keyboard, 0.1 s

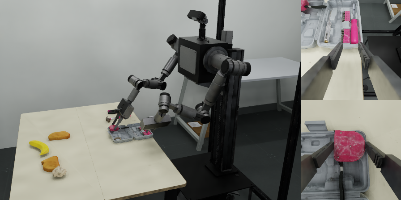R -228 830 1796, -53 83 -18, -31 1 95, 56. L -2 809 1679, -23 71 67, 94 -1 33, 28. Camera 872, 0 34 94, 100 0 0

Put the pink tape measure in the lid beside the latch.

R> f1 x14
